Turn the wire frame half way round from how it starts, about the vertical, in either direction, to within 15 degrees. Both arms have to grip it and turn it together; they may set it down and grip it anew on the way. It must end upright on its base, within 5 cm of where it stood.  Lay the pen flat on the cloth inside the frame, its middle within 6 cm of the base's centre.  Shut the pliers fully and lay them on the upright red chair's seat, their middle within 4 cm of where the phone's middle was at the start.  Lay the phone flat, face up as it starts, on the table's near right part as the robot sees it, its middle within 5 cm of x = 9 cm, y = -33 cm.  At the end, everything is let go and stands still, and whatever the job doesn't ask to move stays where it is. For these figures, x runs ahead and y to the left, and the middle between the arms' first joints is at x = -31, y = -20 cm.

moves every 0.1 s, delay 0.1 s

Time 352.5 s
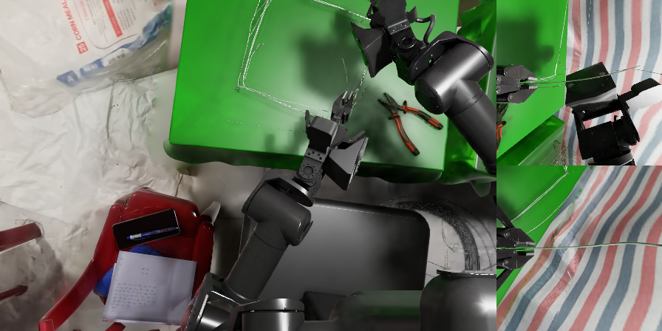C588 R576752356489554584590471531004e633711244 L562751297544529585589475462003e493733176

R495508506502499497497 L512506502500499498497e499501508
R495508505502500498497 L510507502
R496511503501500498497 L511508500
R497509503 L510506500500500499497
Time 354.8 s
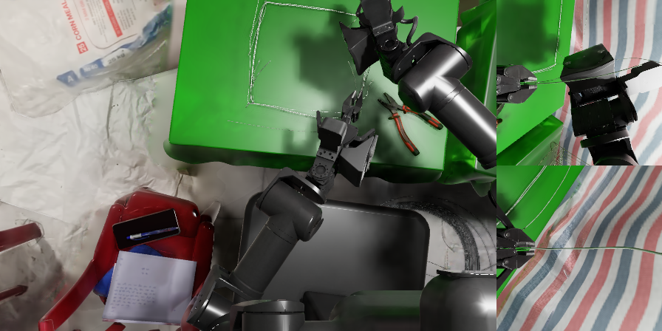C588 R573759359491550586590466529007e629707247 L568758299543527586589472465007e494734180

R500497495500500500540 L495497494501499501540
R500495490500500500529 L491494489501499501529
R503493483499501502540 L483494481499498500517e482492483
R506491479499502502540e525504494 L475493477498495499508e480489476
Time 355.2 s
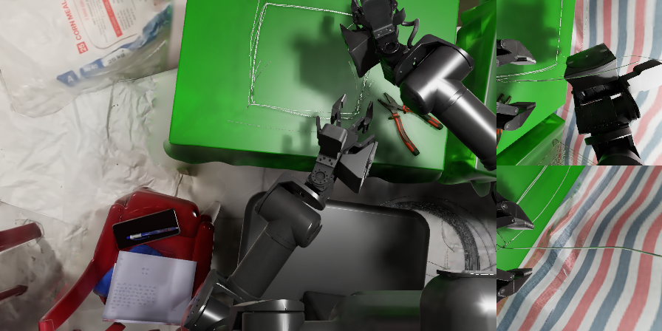C588 R574757357491549587590466528057e632708246 L566757295543528586589472464054e492733177

R505492483499501502540e521501496 L479494482499495499500
R508492483500501502524 L476498486497493499500
R513490480500503504512 L467501488495489499500
R513493481499504504500 L469501490495490499500
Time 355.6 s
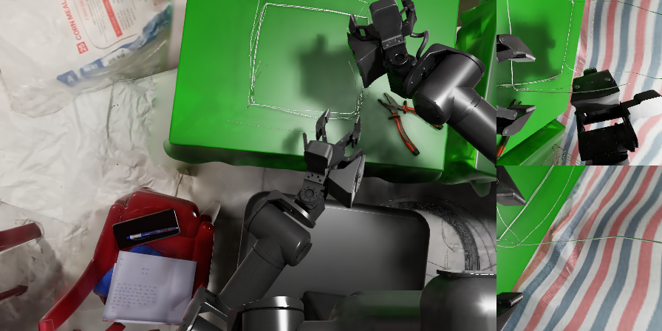C588 R577753350493549587592469526102e640709243 L557756287536531588592470474059e487729168

R515493481498505505500 L469502491495489499500
R518492480498506506500 L464503491494487499500
R519494482499506505500 L467503491494489499500
R520494482499506506500 L467502491495489499500
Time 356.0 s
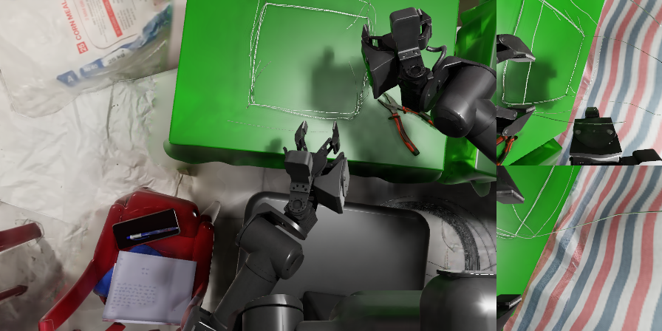C588 R584749342496550586595475519104e648713238 L545758283523539589594467491059e486726160

R522494480499507507500 L464502491494487499500e506493480
R521494483500507506500 L467502491495488499500e507494482
R520494482500506506500 L466502491495488499500
R522493480501507507500 L463504490494487499500
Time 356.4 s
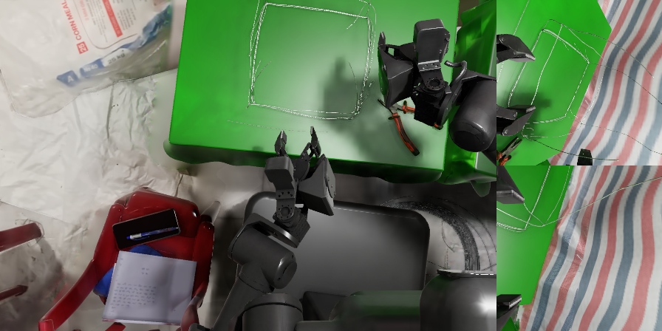C588 R592746335500551586598483510104e654716231 L532759279509546588593465509059e487723153

R522494482501507506500 L467502492495489499500
R521495481501506505500 L467502491494489499500
R523493481501507506500 L463503489494487499500
R521494482501506506500 L466502491495488499500
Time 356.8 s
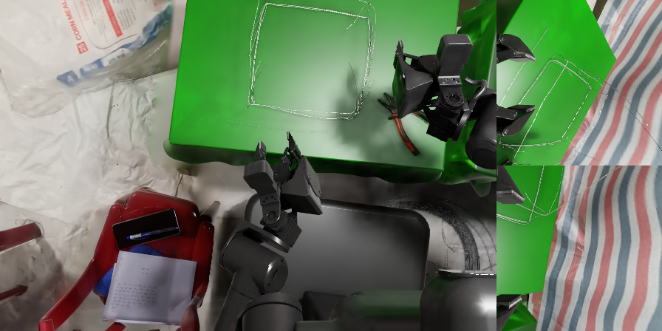C588 R601743328504549587600491500104e661718222 L519761275496554584590465527059e488721148

R520494482502506505500e510507475 L466503490495489498500
R522494481502507505500e510507473 L463502490494488497500e495493494
R521495482502506505500 L464503490494488498500e493494496
R519496484502505504500 L465501491495489498500
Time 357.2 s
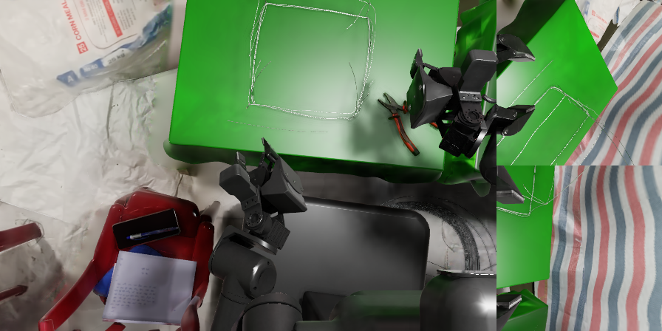C588 R609740321508547588600498491104e666719213 L506763270485561578582464544059e489718145

R518496484502505504500 L463503489494488498500
R517496486502505503500 L464502490495489498500
R514497489501504502500 L465502489495489498500
R510498492501503502500 L462503488494488498500e492495499
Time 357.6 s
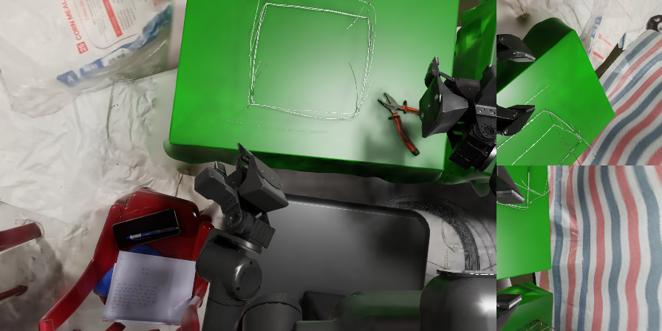C588 R616738315512544589599503485104e670719206 L493765266477568569573465559059e488717144

R508498493501503502500 L465503489494489498500e489496501
R505500496 L464504489494488498500
R502500499 L463505488494487497500
L464503490495489498500
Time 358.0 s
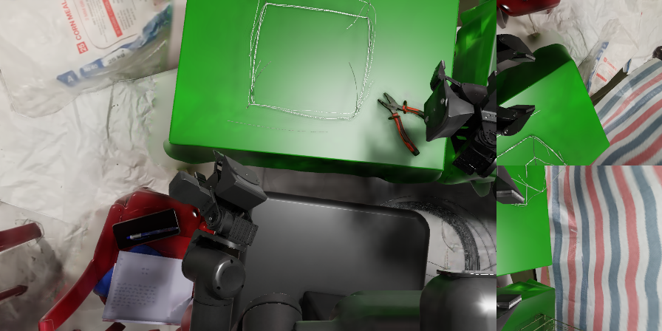C588 R618737313514544589598505482104e671719203 L480767261470576558561468572059e486716144

L467507486494488498474
L469513482493487497474
L476513485495489497482e496498500
L480516483495489497495e497498499
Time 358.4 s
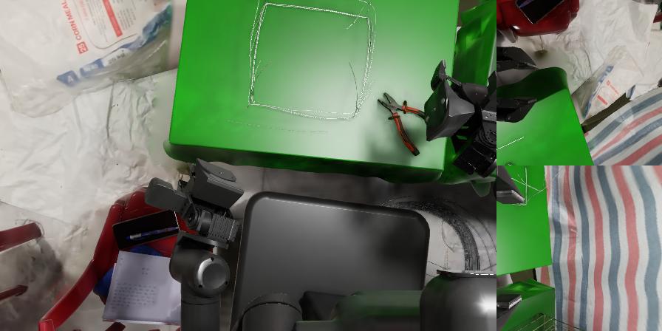C588 R618737313514544589598505482104e671719203 L469771255466582546547472584036e486716144

L484522478494488496500
L486522478494489497500
L485522478494489497500
L484523477494487496500e498499500
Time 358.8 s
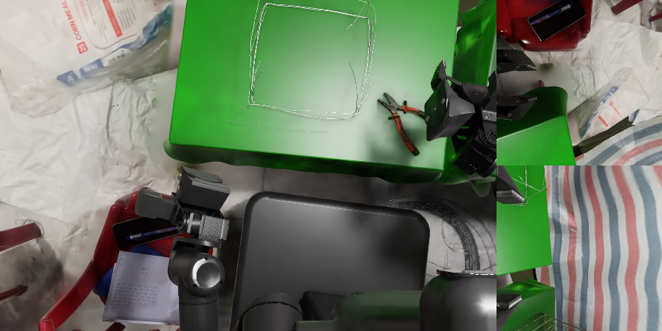C588 R618737313514544589598505482104e671719203 L463779247464587534533477592034e487716143

L484521479494488496500e495498501
L486523478494490496500
L485525476494488495500
L485522478494488495500
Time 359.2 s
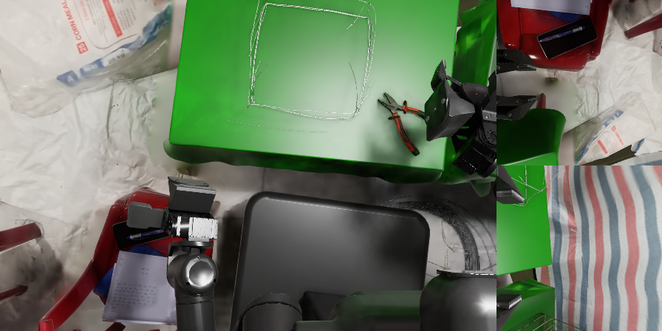C588 R618737313514544589598505482104e671719203 L458789239466592521516483597034e487716143

L485521479495489495500e494499502
L484523477495488495500e491498502
L485523476495489496500
L486524477495490495500
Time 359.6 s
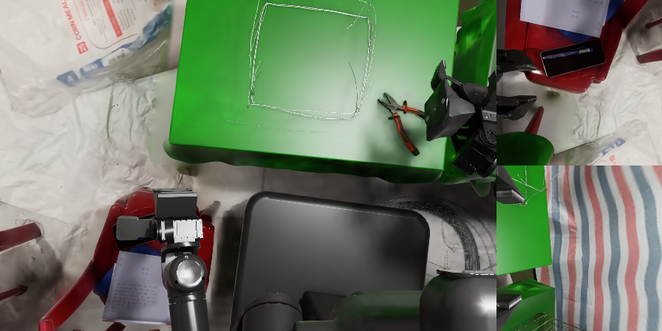C588 R618737313514544589598505482104e671719203 L453798230471595509500490600034e486717145

L485524479495489494500
L484522480495490495500
L486526484496492497500e493503509
L487531488497494498500e492504512
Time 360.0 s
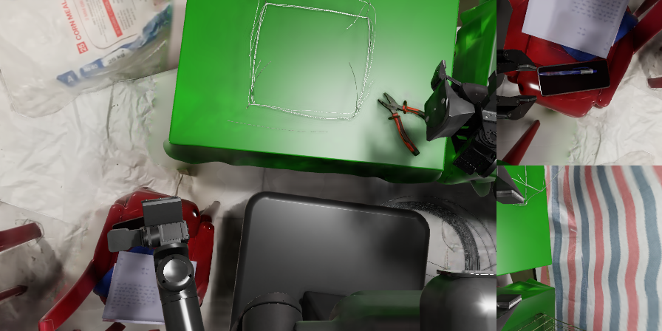C588 R618737313514544589598505482104e671719203 L448808222478597500486497599034e486718147

L491531490498496498500
L493529494499497499500
L494525497
L495521499
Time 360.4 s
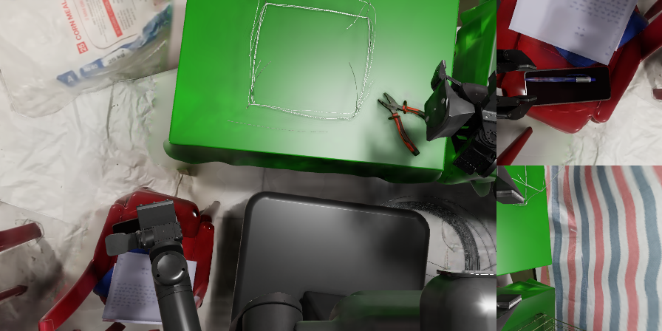C588 R618737313514544589598505482104e671719203 L445820219480598497481499598034e484721151

L496517499
L496513499
L497510499
L497508500
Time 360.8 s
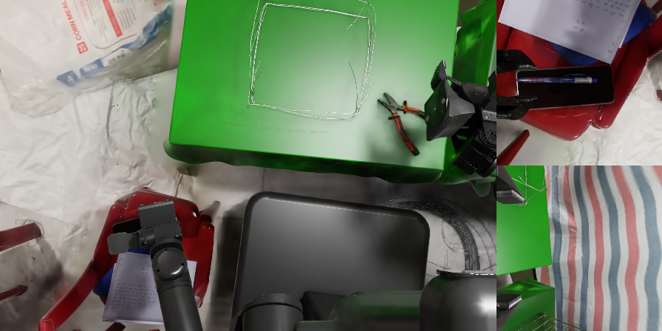C588 R618737313514544589598505482104e671719203 L444827218480598497481499598034e484723155

L497507500
L497506500
L497505500
L498505500
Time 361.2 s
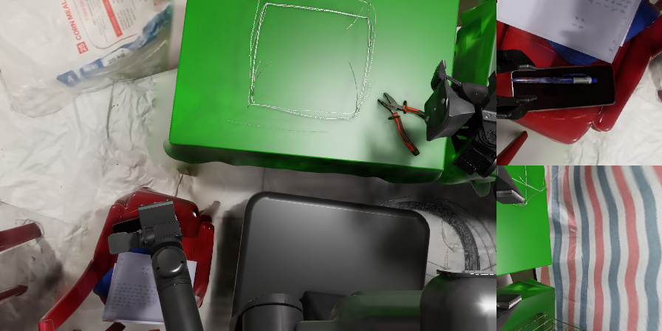C588 R618737313514544589598505482104e671719203 L443830218480598496481500598034e484723157

L498506500
L498504500
L498501501
L498499501
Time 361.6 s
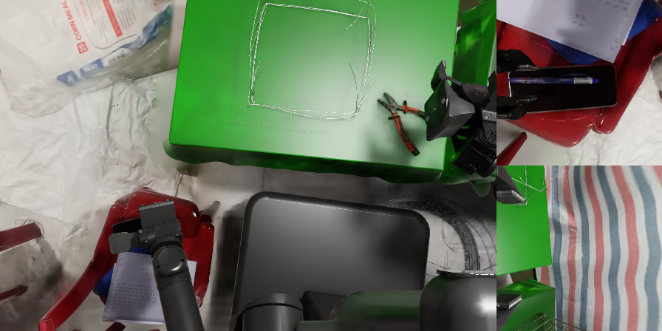C588 R618737313514544589598505482104e671719203 L443832218480598496481500598034e484724158

L498499501
L498499500
L498499500
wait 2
R499500500500499500500e500500500
R496500501501497499500e500500500
R491501503502494498500e499501500
R486503505502491496500e497502500
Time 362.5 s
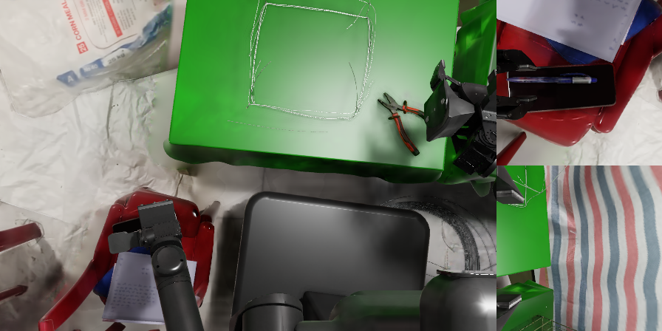C588 R617737314512542590599505485104e671719203 L443832218480598496481500598034e483724158

R483506505501488495500e496503499
R481508504501486495500e495504498
R481510504501485494500e495504498
R480516501500484492500e494504498
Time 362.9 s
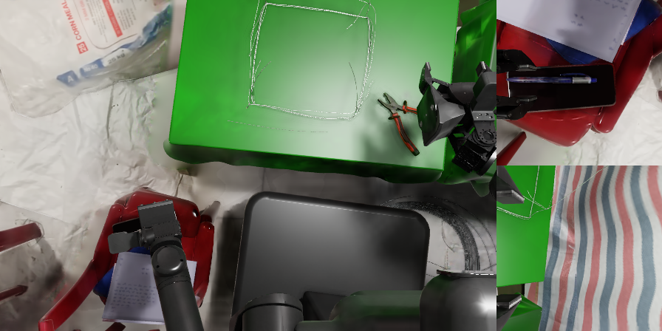C588 R609739316497539592600498504104e669720203 L443832218480598496481500598034e483724158

R480520499499483492500e494505498
R481525496496483492500e493505498
R485530493494483491500e493505498
R488533490493483491500e493505498
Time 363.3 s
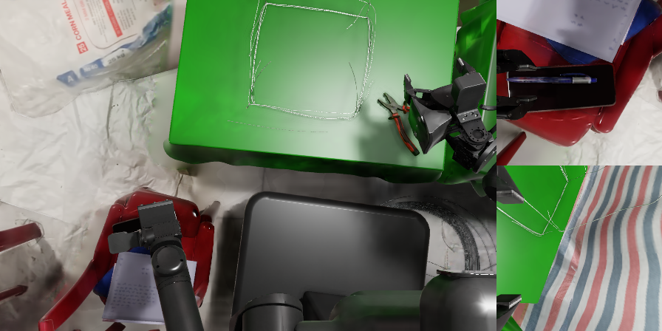C588 R601747315479544587595487529104e667722202 L443832218480598496481500598034e483724158

R493536487491485491500e492505497
R497538484488486491500e492506498
R501539482487488492500e492505498
R506537480486490493500e493505498
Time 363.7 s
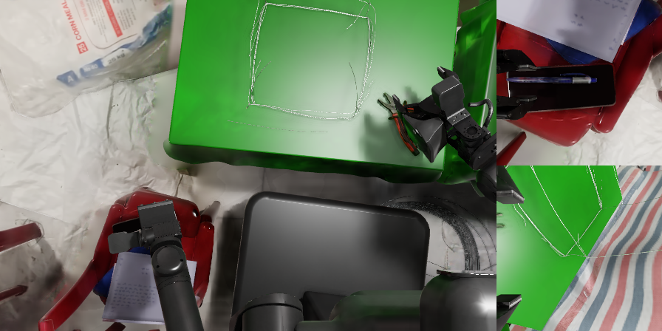C588 R597762309466559574583481553104e664724201 L443832218480598496481500598034e483724158

R508536477485491494500e493505497
R510532477486493495500e493504497
R511529477486495496500e493504497
R512525477486496497500e494504498
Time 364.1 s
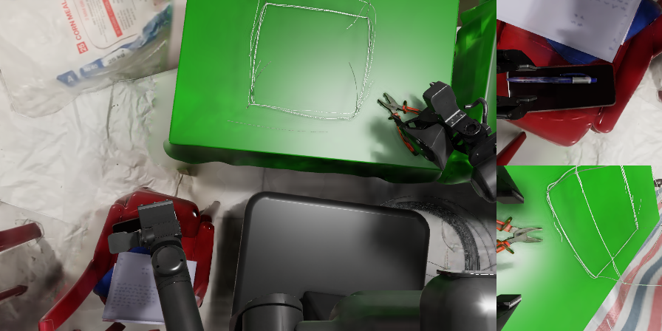C588 R600776300463575555574487566104e661726200 L443832218480598496481500598034e483724158

R511520480487497497500e494503499
R510516482489499498500e495502499
R507511486492499499500e497502499
R506508490494500499500e498501499
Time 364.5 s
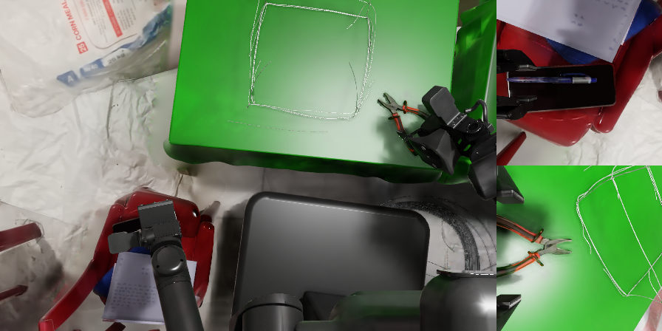C588 R604784292464584540571497570104e659727200 L443832218480598496481500598034e483724158

R504505493496500500500e498501500
R501502497e499500500
hold
hold
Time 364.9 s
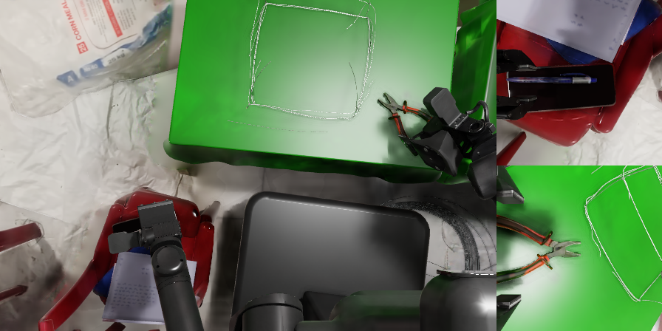C588 R606785289464586536571500571104e658728199 L443832218480598496481500598034e483724158

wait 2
R501503500 L499502499
R501505500 L497504498
R502506499499499499500 L497505497
R501505499 L498505496
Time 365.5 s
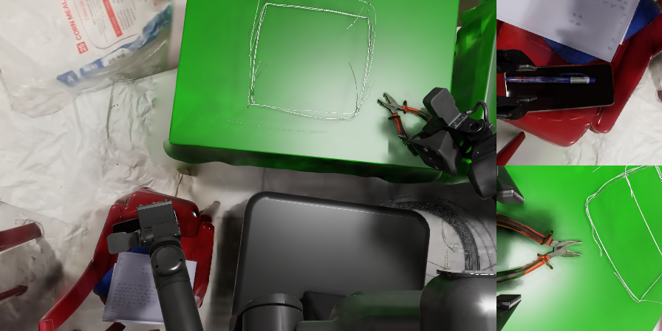C588 R606787289464586536571500571104e658728199 L442832218479598496481499598034e483724159

R501505501 L498505496
R501505502501499500500 L497505496
R501505501 L498506497
R502506499500498500500 L499507499
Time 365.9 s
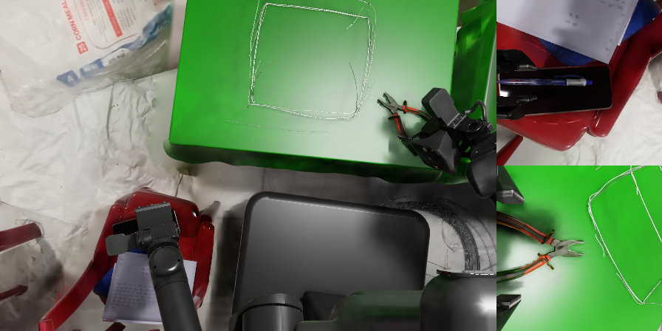C588 R606788290464586536570500572104e658728199 L440834217479598496480499598034e483724159

R502507498 L501508499
R501507498 L501507499
R500506498 L501507498
R500506499499499499500 L500507499
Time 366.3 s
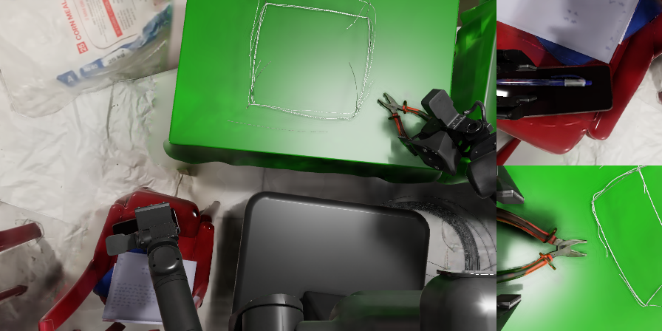C588 R607791290463586535569500573104e659727199 L440836217479598496480499598034e482725161

R499507499 L501506499
R499506500 L501505499
R499504501 L501504499
R500502501 L501503499
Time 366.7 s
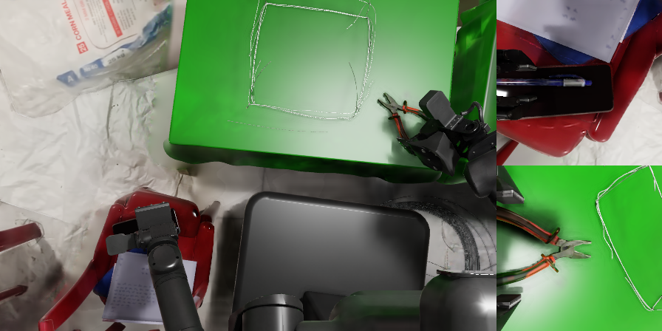C588 R607793289463587534568500573104e659727199 L440838216479598496480499598034e482725162

L501503499
L501504499
L501505499
L501505499
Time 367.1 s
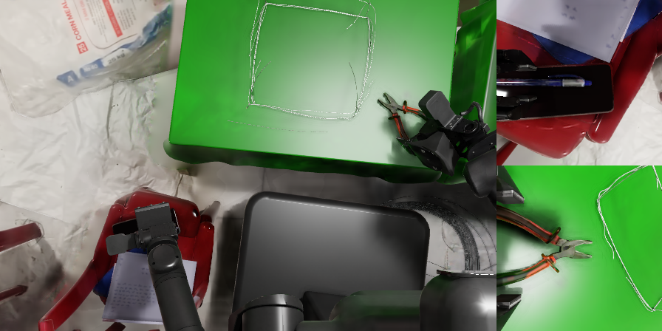C588 R607794289463587534568500573104e658728199 L439839216479598496480499598034e482725163

L501504499
L500500500
hold
hold
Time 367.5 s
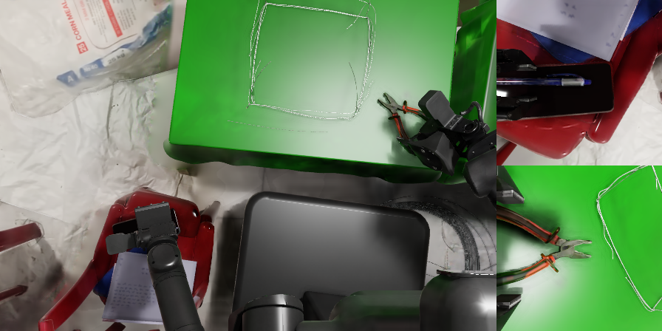C588 R607793289463587534568500573104e658728199 L439839217479598496480499598034e482726164

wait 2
R500504500 L501500498
R500508500 L501499496
R502503498500500500483 L501499497500500500466
R503495496500500500483 L500500499500500500466
R504491495500500500467 L500500500500499500478
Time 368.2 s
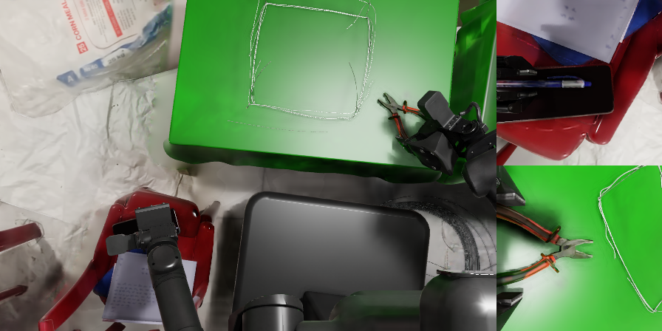C588 R606794289463586534568500573096e658728199 L439839216479598496481500598015e482725163

R506492495499501500476 L500500500500499500493
R506494495499501500467 L500500500500500500492
R505495495499500500477 L500500500500500500492
R503497496499500500460 L500494500
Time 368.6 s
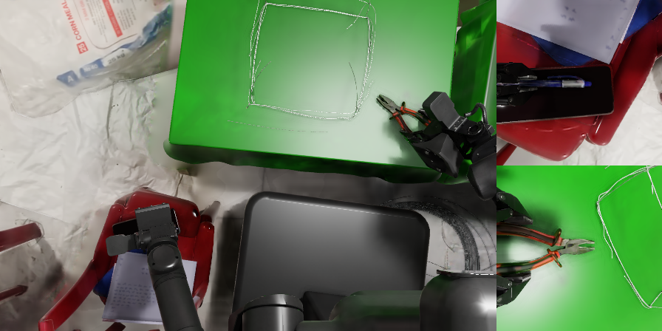C588 R608791288463586534568500573059e660727198 L439839216480598496481500598008e482725162

R503499498500501500460 L500488500
R501499499500501500460 L499485500
R501499500500500500460 L499485500
L499491500
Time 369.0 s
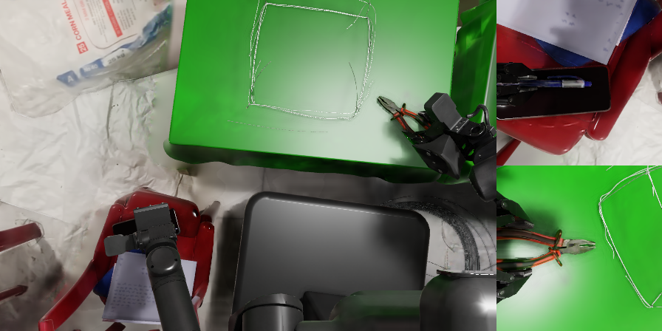C588 R609791287464587534568500573053e661727198 L439835216480598496481500598008e482724160

L500497500
R500494500
R500491500
R500489501
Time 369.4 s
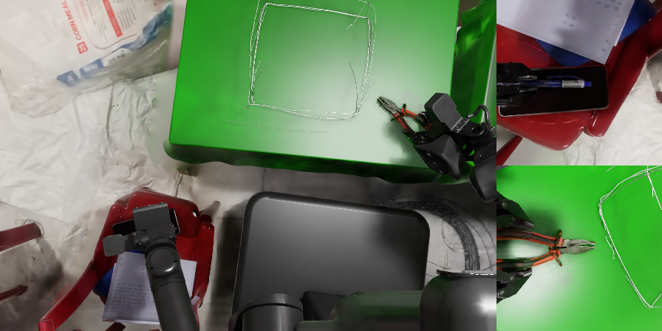C588 R609790287464587534568500573053e661727198 L439833216480598496481500598008e482724159

R501493502
R501494502
R500493501
R500492502
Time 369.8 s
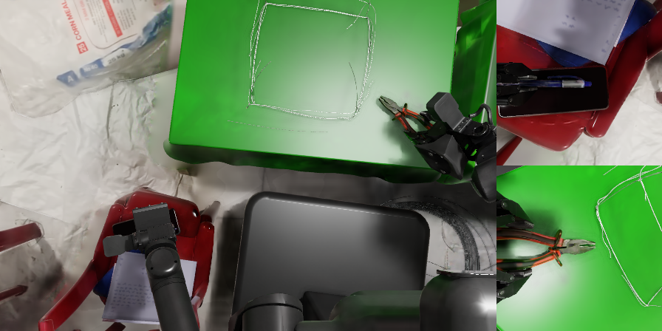C588 R609787287464587534568500573053e661726198 L439833216480598496481500598008e482723159

R500492502
R501492502
R501494502
R501497502
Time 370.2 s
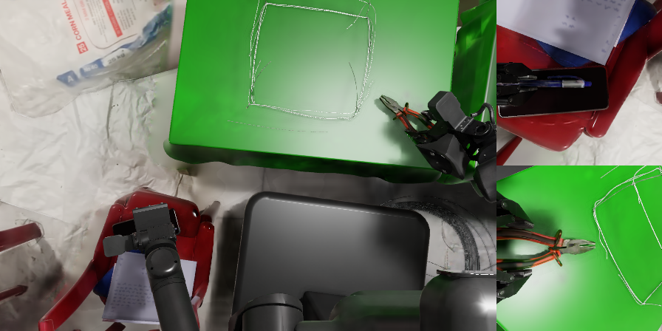C588 R608785287464587534568500573053e662726198 L439833216480598496481500598008e482723159

hold
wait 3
R500494501 L500493500
R500490500 L500487500
R501485496501501500490 L499475502501501501492
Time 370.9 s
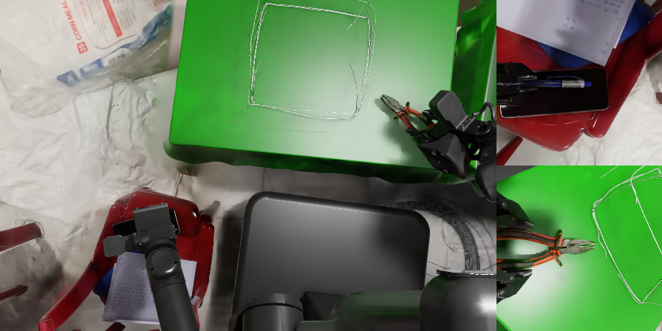C588 R609784287464587534568500573053e662726198 L440832216480598496481500598008e482723157

R502483490502503500490 L500466503501502501492
R501490491 L500475503
R503496480503504501490 L504478509500507502492
R506498470505507501490 L509474513499512503492
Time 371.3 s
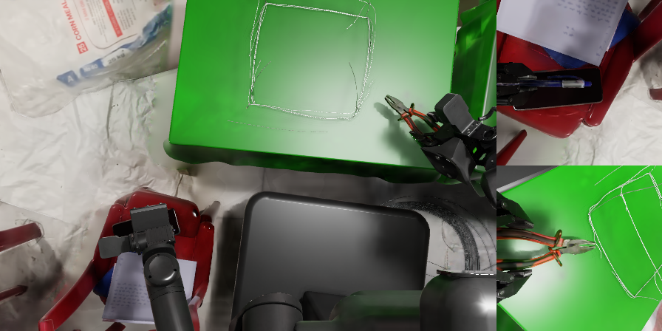C588 R610778284465586538571498571053e663726194 L440821216478598496484500599008e481719152

R505500460505508501490 L513472520499517503492
R506502458505508501490 L515475519498518503492
R503502471502505502490 L511485513499512502492
R506504471501506501490 L511485513500512502492
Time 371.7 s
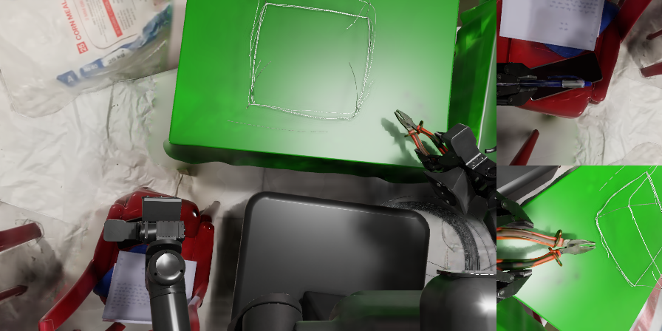C588 R612777272468582548577493563053e661726174 L445811223473596500505502600008e477715149

R510501469504508501490 L513480515499516504492
R517505465501509501490 L516474521500519504492e491493499
R525509468498509500490 L518475520500519504492
R531510476497510500490 L515475520500518504492
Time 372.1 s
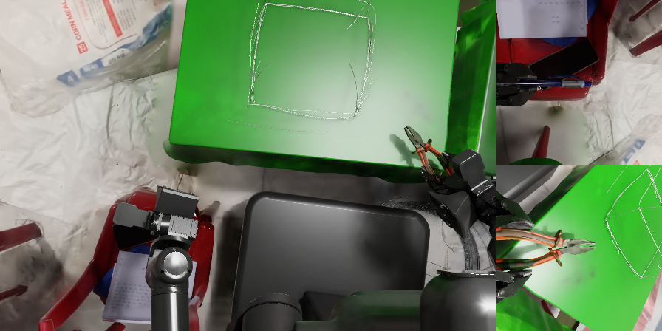C588 R617778261473580554584492554053e658722157 L450803229469595505527504596008e474713149

R532511478496509501490 L515475520500518504492
R522507486497506500490 L510485512500511503492
R522507486497506499490 L511485512500512503492
R526508484497508500490 L514480516500516503492
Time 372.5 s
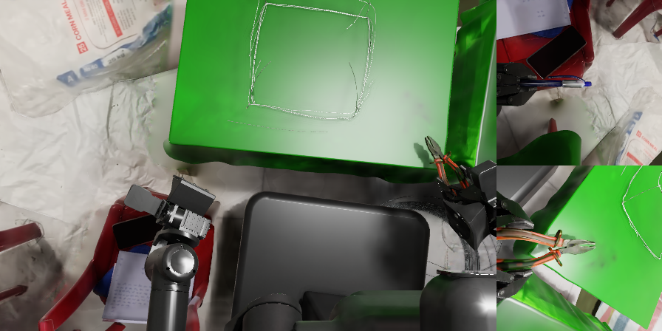C588 R627781255478582553589494545053e656717148 L455794236465593512546506588008e469709150

R524508485497507500490 L517474521502519504492
R517506489498504500490 L517474520502519504492
R507503495 L517475520501519504492
R503502497 L516474521502519504492
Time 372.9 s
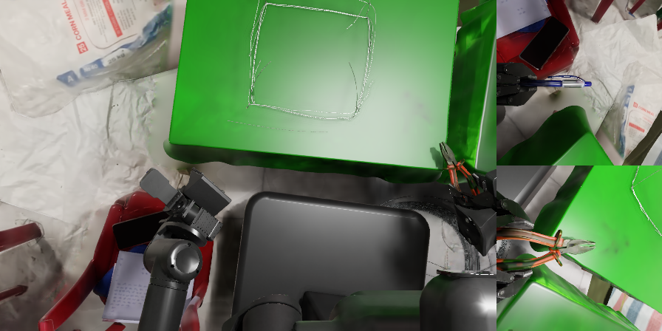C588 R635783250482583553592495539053e654715144 L461784243465591522567508574008e462705153

R500501498 L516473521503519504492
R499501498 L517473521503519504492
R499501498 L510484513502511502492
Re506497500 L513486513502511502492
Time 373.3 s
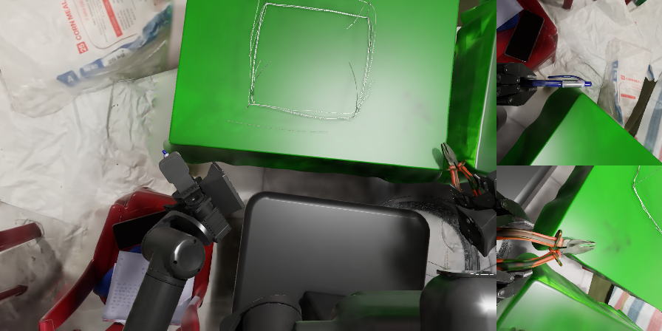C588 R636783250482583553592495539053e655715143 L468774251467588534583510555008e456700158

Re507497501 L519483517502515504492
L517486515502512503492
L520491513502510502492
L527492515502512504492e498508516
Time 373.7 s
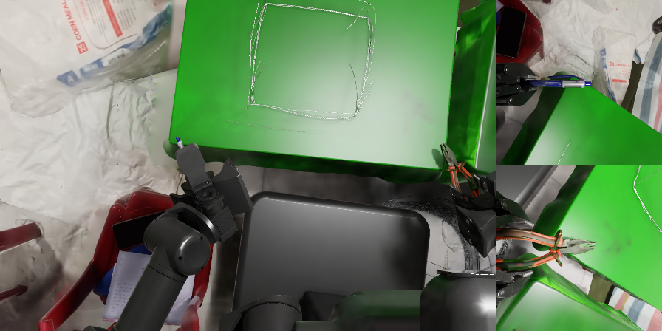C588 R635783250482583553592495539053e656714143 L474769256469586541590512541008e452698163

L529492515502513504492e499509517
L530493515503513503492
L531492517503513504492
L531492515502512504492
